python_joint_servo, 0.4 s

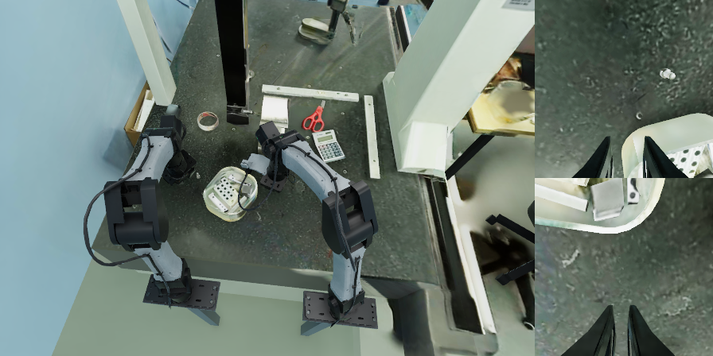R joints 34 110 94 -65 -2 -40, 326 -2 120, 10 11 -99, 96 -28 6, 13. L joints 10 96 73 -59 0 -43, 327 285 106, 14 2 -99, 78 -61 10, 24. Camera -147 -13 932, 52 3 -85, 10 -99 2
right.servo_j([0.598, 1.927, 1.633, -1.136, -0.038, -0.690])
right.gripper.move(0.013)
left.servo_j([0.173, 1.677, 1.274, -1.027, 0.001, -0.746])
left.gripper.move(0.024)

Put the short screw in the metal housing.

right.servo_j([0.500, 1.727, 1.407, -1.068, -0.004, -0.813])
right.gripper.move(0.012)
left.servo_j([0.112, 1.883, 1.482, -1.005, 0.008, -0.935])
